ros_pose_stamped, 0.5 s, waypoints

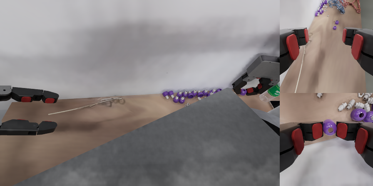R 277 -829 51, 2 -1 -100, 61 79 0, 9. L 471 189 309, -13 -78 -61, -98 19 -4, 106. Base. Head -25 55. Camera 126 -28 778, 50 -22 -84, -42 -91 -1
right_pose: {position: {x: 0.2772, y: -0.8293, z: 0.0515}, orientation: {x: 0.324, y: 0.946, z: -0.002, w: 0.013}}
right_gripper: {position: 0.0086}
left_pose: {position: {x: 0.4714, y: 0.1885, z: 0.3088}, orientation: {x: 0.564, y: -0.699, z: 0.293, w: 0.329}}
left_gripper: {position: 0.1060}
base: {forward: 0.0000, left: 0.0000, turn_left: 0.000}
head: {pan: -0.436, tilt: 0.960}

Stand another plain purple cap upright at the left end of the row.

right_pose: {position: {x: 0.3224, y: -0.7200, z: 0.1182}, orientation: {x: 0.266, y: 0.960, z: 0.065, w: 0.053}}
right_gripper: {position: 0.0001}
left_gripper: {position: 0.1056}
head: {pan: -0.434, tilt: 0.957}
